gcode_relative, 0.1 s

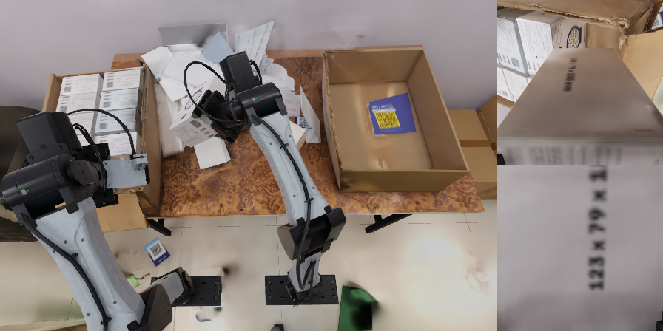R 386 82 315, 25 65 -71, -30 -65 -70, 73. L 233 289 353, 40 28 -88, -89 -14 -44, 75. Camera 15 -30 881, 41 1 -91, -1 -100 -1

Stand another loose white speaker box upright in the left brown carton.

T1 G91 G1 X0.8 Y1.0 Z1.7 A0.0 B0.0 C0.0 S33.4
T2 G91 G1 X-1.7 Y3.1 Z-0.4 A0.2 B0.1 C-0.2 S34.4
